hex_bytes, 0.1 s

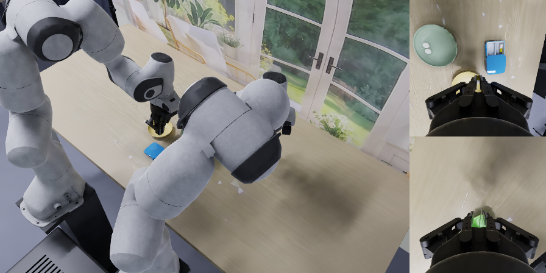R 201 1022 804, 1 100 2, -14 2 -99, 26. L -176 1066 918, -11 99 -9, -67 -14 -73, 8. Camera 1122, 0 77 64, 100 0 0

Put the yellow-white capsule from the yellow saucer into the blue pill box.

7D480D76F8087FC7F7A6C88785480F82C7FE7F0FFF
